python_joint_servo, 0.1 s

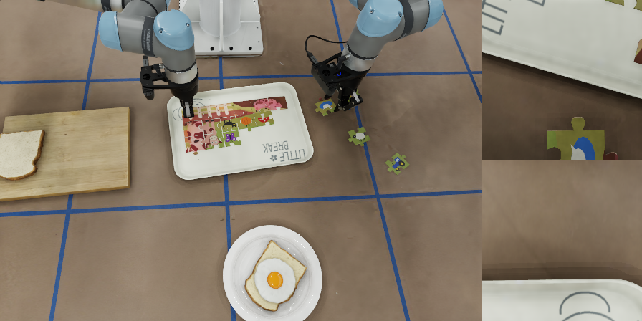R joints 20 -58 98 -88 103 160, 332 -104 17, 0 -1 -100, -99 -10 0, 0. L joints -30 -99 -112 -101 -110 -3, 341 304 54, 0 0 -100, -92 -39 0, 45. Camera 852 -40 828, -41 8 -91, 8 100 5
right.servo_j([0.355, -1.008, 1.711, -1.531, 1.791, 2.791])
right.gripper.move(0.000)
left.servo_j([-0.520, -1.725, -1.957, -1.764, -1.922, -0.047])
left.gripper.move(0.045)

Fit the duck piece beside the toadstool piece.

left.servo_j([-0.467, -1.930, -1.871, -1.658, -1.887, 0.197])
left.gripper.move(0.035)
